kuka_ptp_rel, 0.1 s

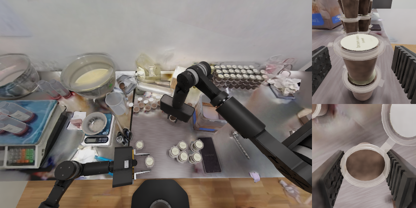R joints -44 100 52 -53 20 95 67, 544 -49 74, 0 0 -100, -52 -85 0, 37. L joints -75 -92 108 -102 -73 67 88, 341 78 56, 10 -98 -17, -99 -10 0, 60. Camera 293 46 631, 52 -1 -85, -1 -100 1

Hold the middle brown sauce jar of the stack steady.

R: PTP_REL {A1 0.44, A2 -0.26, A3 -0.93, A4 -0.01, A5 0.90, A6 -0.02, A7 0.50}
R: GRIP(25.7)
L: PTP_REL {A1 -0.01, A2 -0.01, A3 -0.02, A4 0.04, A5 -0.03, A6 0.01, A7 0.05}
L: GRIP(52.8)
